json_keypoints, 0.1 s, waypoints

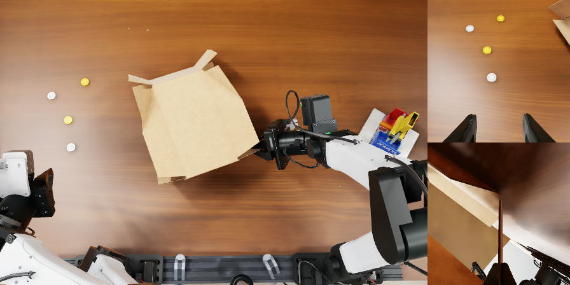R 277 -49 72, 7 87 -48, -80 -24 -55, 3. L 187 379 191, 76 1 -65, 1 -100 0, 36. Camera 29 37 896, 30 -1 -95, -1 -100 0
{"right": {"points": [268.5, -153.8, 130.1, 286.3, -46.4, 78.4, 267.9, -52.0, 65.6]}, "left": {"points": [96.0, 378.0, 269.2, 187.3, 350.9, 190.9, 186.5, 407.1, 190.8]}}

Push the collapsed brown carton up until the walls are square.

{"right": {"points": [310.1, -136.2, 152.4, 311.5, -36.5, 85.0, 292.9, -42.4, 79.0]}, "left": {"points": [96.8, 377.8, 269.5, 187.8, 350.4, 191.1, 186.9, 406.5, 190.6]}}
